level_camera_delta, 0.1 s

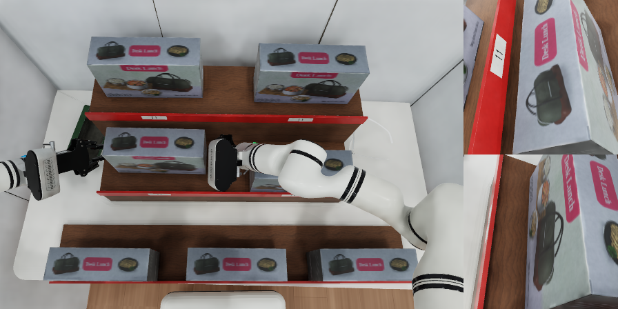R -17 765 293, -47 81 36, 0 -41 91, 23. L -309 767 288, 53 69 49, 0 58 -81, 24. Camera 955, 3 94 35, 100 -3 0

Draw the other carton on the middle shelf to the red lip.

R488510502500500501501 L511509506500500500499
